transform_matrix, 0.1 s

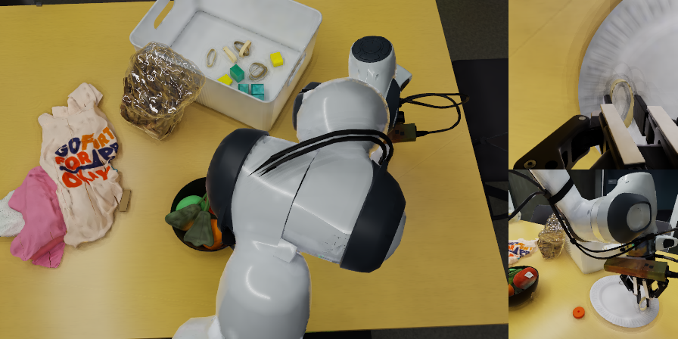R 470 -359 29, -3 -24 -97, 17 96 -24, 26. Camera -2 -5 1014, 40 -5 -92, -14 -99 0
matrix: -0.985 0.168 -0.034 0.470 0.171 0.956 -0.240 -0.359 -0.008 -0.242 -0.970 0.029; gripper: 0.026

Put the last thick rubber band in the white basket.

matrix: -0.985 0.166 -0.039 0.467 0.170 0.957 -0.236 -0.357 -0.002 -0.239 -0.971 0.078; gripper: 0.000
